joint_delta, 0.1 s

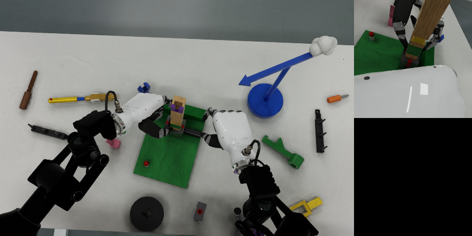R joints 24 -4 49 100 -126 14 -39, 445 -40 91, 22 75 -62, 96 -6 27, 28, tips -42 129 184, -42 177 195, -48 131 147, -67 136 137, -87 143 129. L joints -37 12 -53 -73 102 -22 11, 456 33 71, -16 -75 -64, 98 -22 1, 26, tips 18 111 196, 17 172 199, 28 130 154, 49 134 148, 71 139 144. Camera 195 9 956, 30 2 -96, 6 -100 0

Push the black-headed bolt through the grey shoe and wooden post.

R500500500500500500500507t500501500i500499500 L498495509497496486487474t500500500i500500500
